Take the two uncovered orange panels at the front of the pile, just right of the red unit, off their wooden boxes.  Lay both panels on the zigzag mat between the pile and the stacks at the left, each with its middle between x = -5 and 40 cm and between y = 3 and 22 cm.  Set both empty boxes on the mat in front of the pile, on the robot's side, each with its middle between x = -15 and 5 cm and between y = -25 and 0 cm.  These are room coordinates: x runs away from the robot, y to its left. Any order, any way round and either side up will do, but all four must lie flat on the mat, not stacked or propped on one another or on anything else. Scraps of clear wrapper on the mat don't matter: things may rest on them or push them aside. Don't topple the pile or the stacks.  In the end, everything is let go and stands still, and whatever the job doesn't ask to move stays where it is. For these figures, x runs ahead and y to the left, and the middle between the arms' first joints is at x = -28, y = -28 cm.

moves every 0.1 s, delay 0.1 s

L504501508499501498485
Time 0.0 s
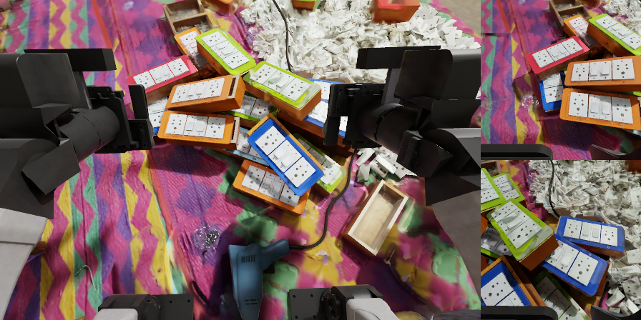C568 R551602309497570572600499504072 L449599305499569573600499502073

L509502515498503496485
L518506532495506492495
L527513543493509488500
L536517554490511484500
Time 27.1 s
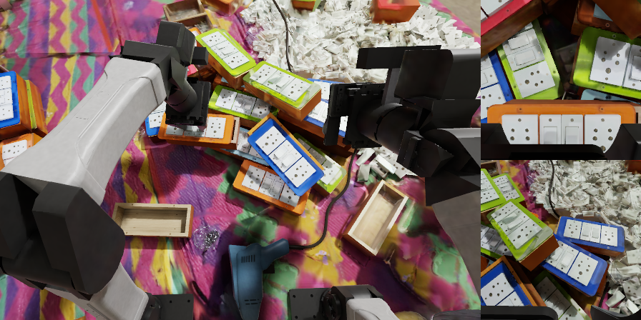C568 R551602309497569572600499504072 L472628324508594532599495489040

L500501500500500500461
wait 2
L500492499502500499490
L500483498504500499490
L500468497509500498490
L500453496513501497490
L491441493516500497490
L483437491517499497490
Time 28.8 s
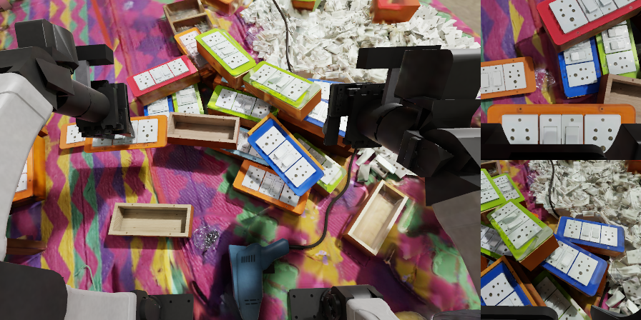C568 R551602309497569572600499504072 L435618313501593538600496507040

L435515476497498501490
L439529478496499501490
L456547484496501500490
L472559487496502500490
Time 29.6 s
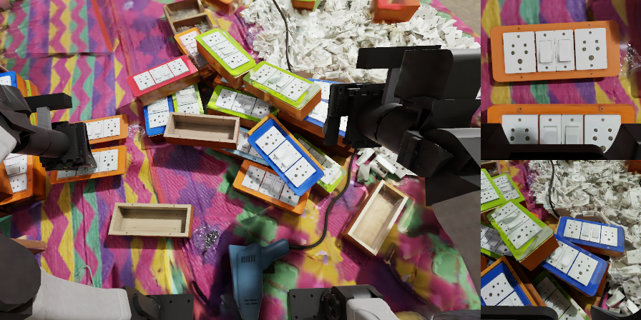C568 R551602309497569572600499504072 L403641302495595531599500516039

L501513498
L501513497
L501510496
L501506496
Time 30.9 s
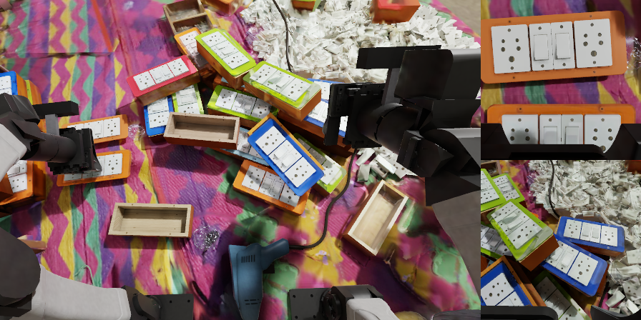C568 R551602309497569572600499504072 L403646302496595532599499514039

L501502499
L501501499
L501501499
L501501499499499500514
L501501499499499500511
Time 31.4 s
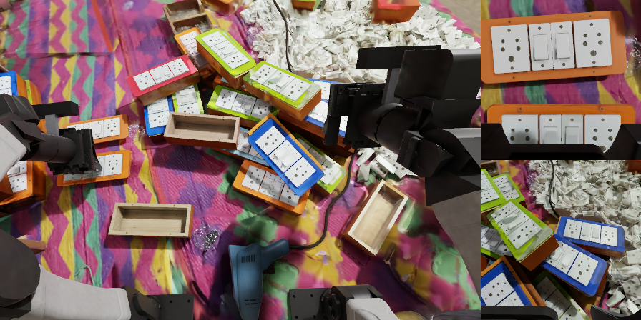C568 R551602309497569572600499504072 L403646302496594533599499514039

L501501499499499500511
L499501499
L498501498
L498501499
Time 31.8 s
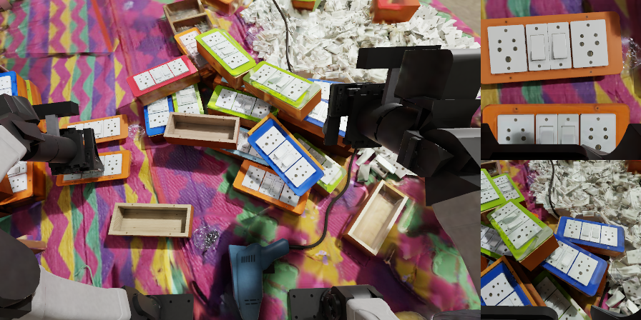C568 R551602309497569572600499504072 L404646302498594533599498513051

L498501499
L497493500501499503500
L496484501503499504500
L499465505506500506500
L503446509510501507500
L517427519512504506500
L529416529513507504500
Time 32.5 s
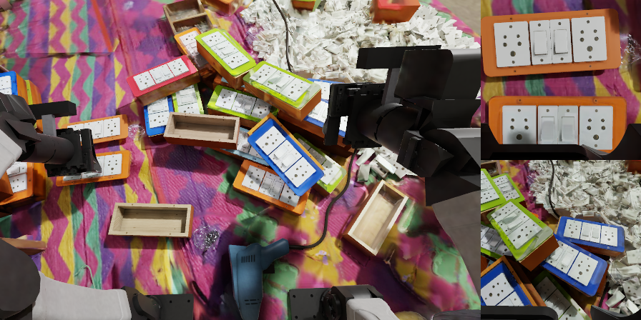C568 R551602309497569572600499504072 L405641300496595532599499514051

L546422542513510502500
L556432545514510501500
L566451543513510499500
L571464541512509498500
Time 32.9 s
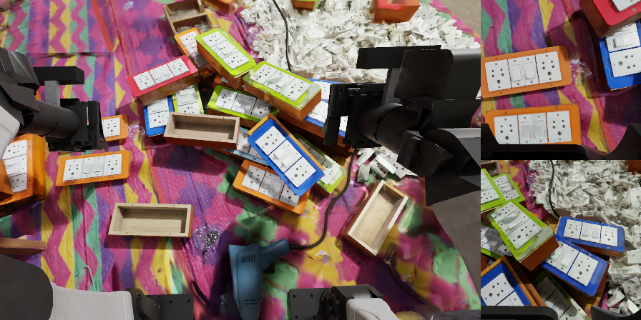C568 R551602309497569572600499504072 L419624309499593538600500503051

L573471540512508498500
L572474541512507497500
L562483538510505497500
L554494534506504497500
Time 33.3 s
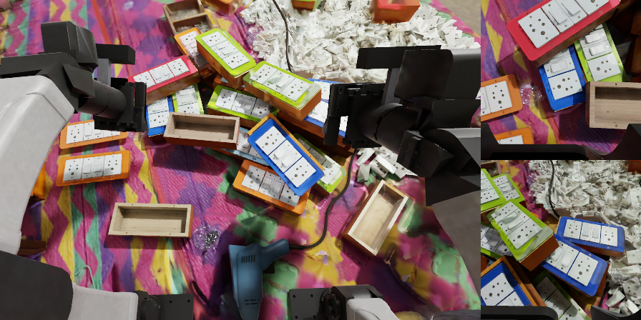C568 R551602309497569572600499504072 L443620320506590544600498491051

L534502524502502498500
L521504519501500499500
L510495515503500499500
L507487515505500499500
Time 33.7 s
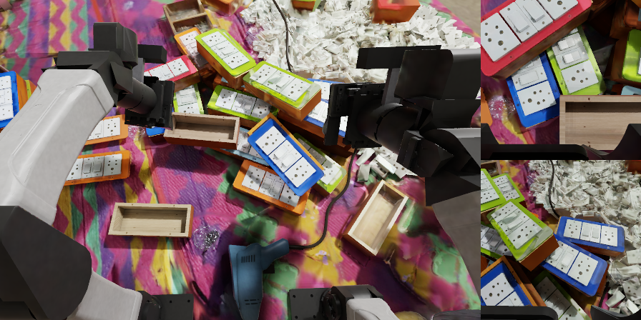C568 R551602309497569572600499504072 L453626323508591540599496489051

L507482515507501499500
L507481514507501499500
L507483512506501499500
L507483513506501499500
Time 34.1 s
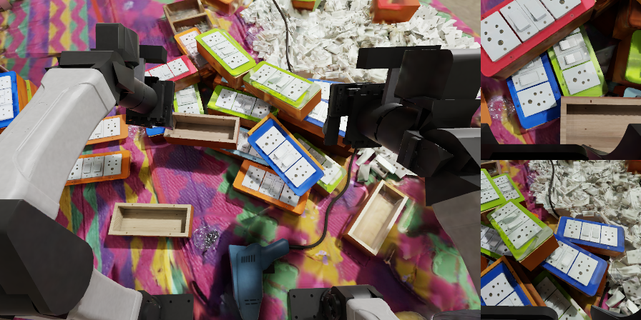C568 R551602309497569572600499504072 L452627324508592539599496490051

L507486510505501499500
L505492505503501500500
L503496502
L501497501
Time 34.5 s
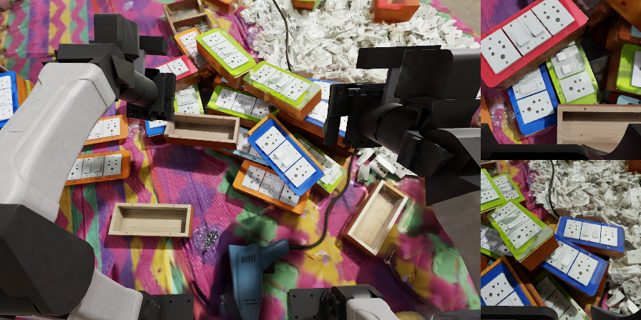C568 R551602309497569572600499504072 L454623327508590544599496489051

L500497501
hold
hold
L500506506499501500483
L500514513497501500483
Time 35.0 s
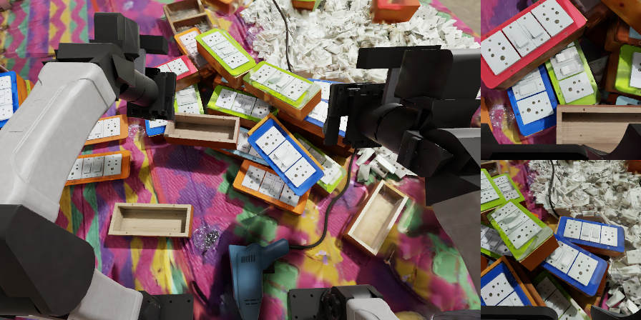C568 R551602309497569572600499504072 L454623327508589544599496489044

L500528512493501500500
L500541506489501500505
L499540499488501500500
L499533497490501500500
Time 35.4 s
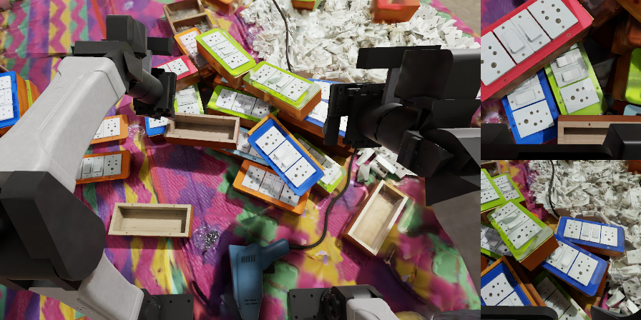C568 R551602309497569572600499504072 L454630332508592539599496489035

L499518497494501500500
L500509498497501500500
L500504498
L500504497
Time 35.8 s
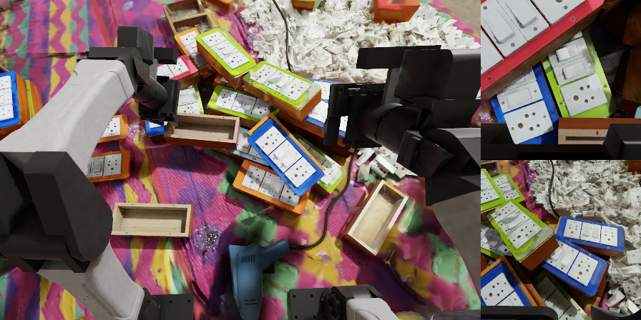C568 R551602309497569572600499504072 L454636331508594534599495489035

L500504497
L499504497
L499504497
L499504498
L499504498
L499503499
hold
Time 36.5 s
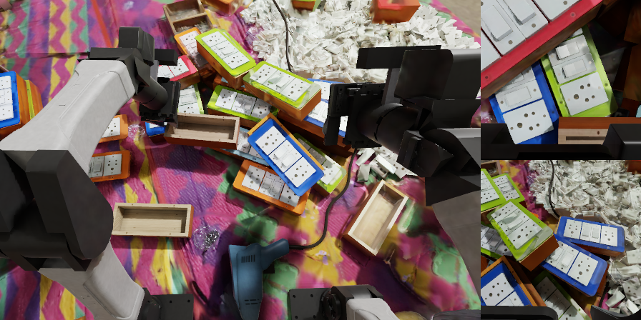C568 R551602309497569572600499504072 L454636331508594533599495489035

hold
hold
L499501499500500500465
L500501499500500500465
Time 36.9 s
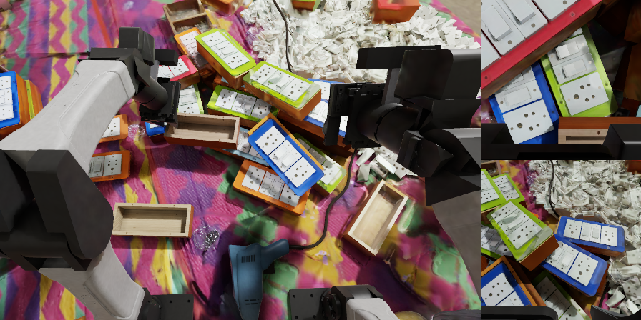C568 R551602309497569572600499504072 L454637331508594533599495488027

L499501499500500500481
L500501499500499500494
L500501499500499500494
L500501499499499500494
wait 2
L500491500502500500494
L500481500505500500494
L498464497509500500494
L496447495513499500494
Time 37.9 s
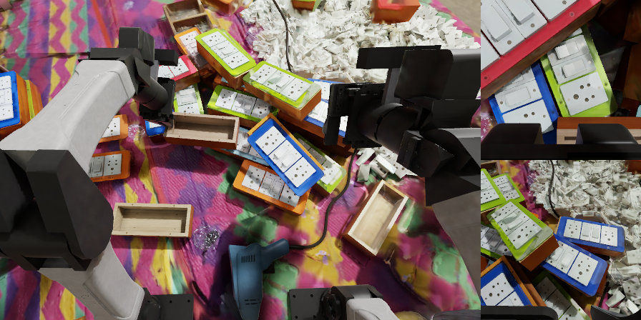C568 R551602309497569572600499504072 L454636331508594533599495488006

L484450471511498501494
L474462449506496502494
L462485432499495502494
L457502429495494503494
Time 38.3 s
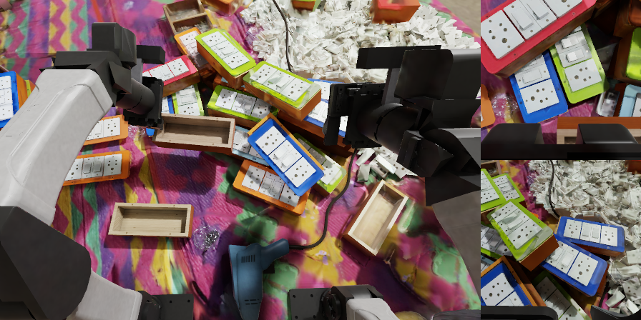C568 R551602309497569572600499504072 L450626320506592539600497491006

L464523437494496503494
L472537447495498503494
L483540469
L491538483
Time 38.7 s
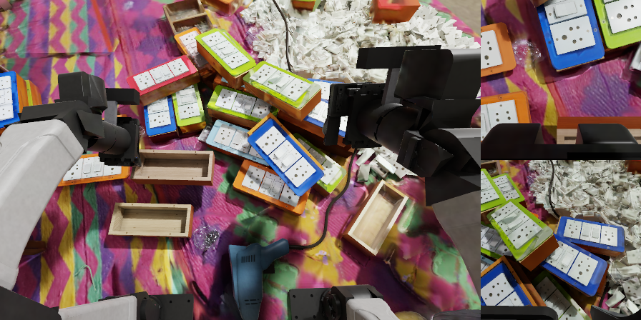C568 R551602309497569572600499504072 L438636300502595531600499498006

L496524495
L498516497
L498512497
L498513498
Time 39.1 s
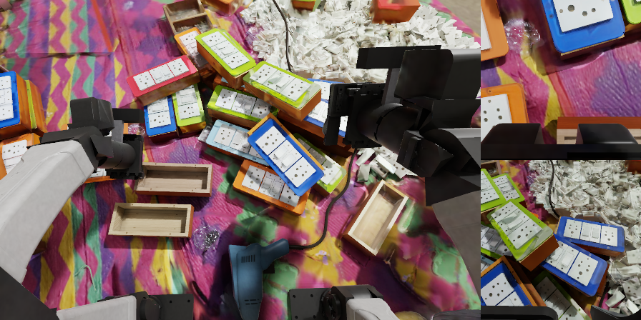C568 R551602309497569572600499504072 L437644298501595532600500497006

L498510497
L498506497
L498502498
L498500499
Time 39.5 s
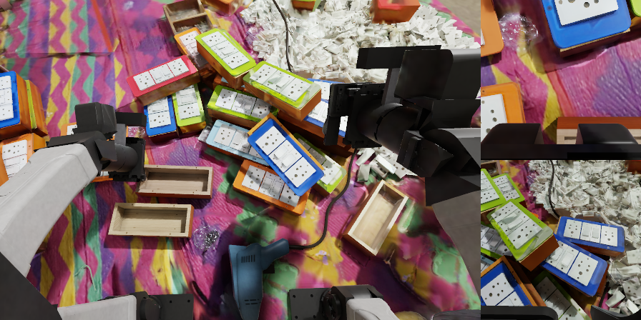C568 R551602309497569572600499504072 L437647297501595532600500496006

L498500500
L498500499
hold
hold
L499500500500500500540
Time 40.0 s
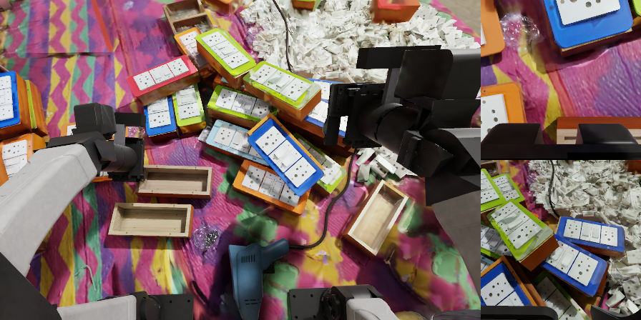C568 R551602309497569572600499504072 L437648297501595532600500497006

L499500500500500500540
L500500500500500500533
L501500500500500500512
hold
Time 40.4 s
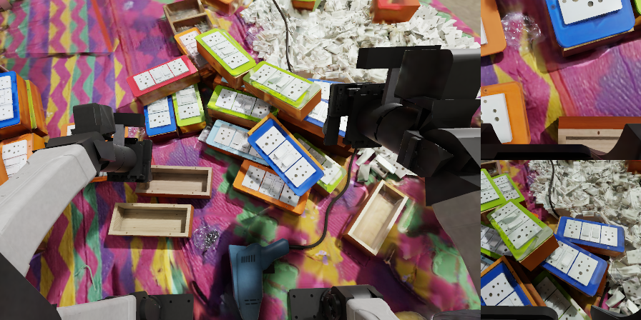C568 R551602309497569572600499504072 L436648297501595532600500497047

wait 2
L500489502504500501500
L500479505508500501500
L497457506514500502500
L494439508518500503500
L489431501513500502500
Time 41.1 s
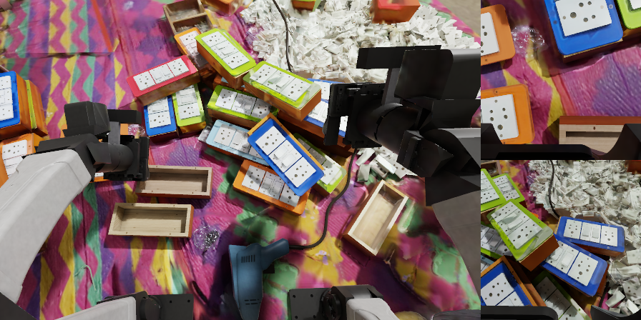C568 R551602309497569572600499504072 L436641298500592539600502497047

L485430497508500502500
L486441502507501502500
L489453505507502502500
L494471504505502501500
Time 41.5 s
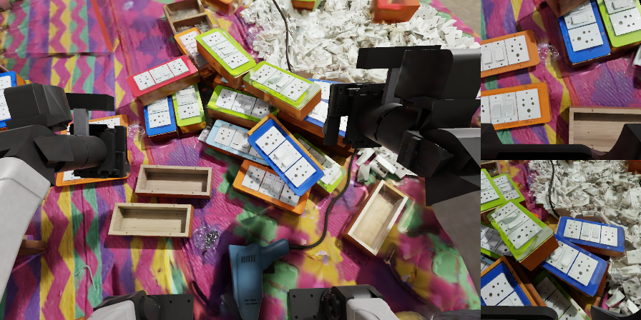C568 R551602309497569572600499504072 L432623295498589545600503498047

L497481504504501500500
L499486504503501500500
L499486504503501500500
L499486505504501501500
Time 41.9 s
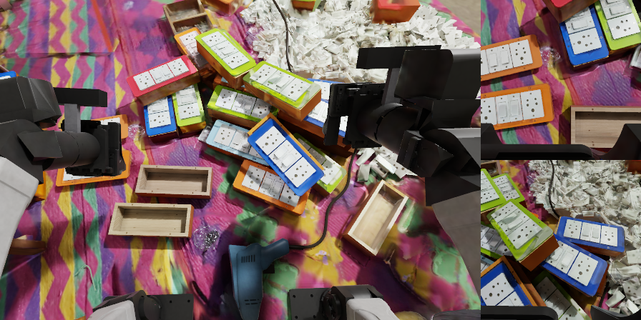C568 R551602309497569572600499504072 L431621295498589545600503497047

L499486505504500501500
L499489504503500500500
L499492502
L500496500
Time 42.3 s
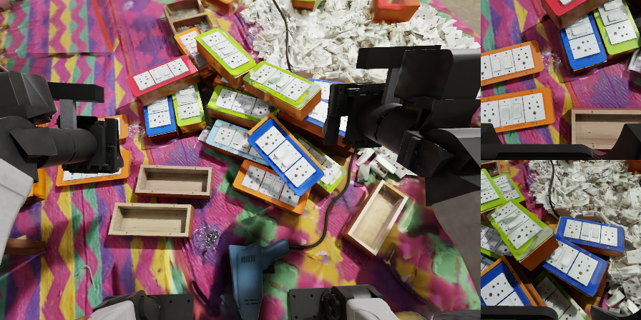C568 R551602309497569572600499504072 L431618296498588547600503497047

hold
hold
hold
hold
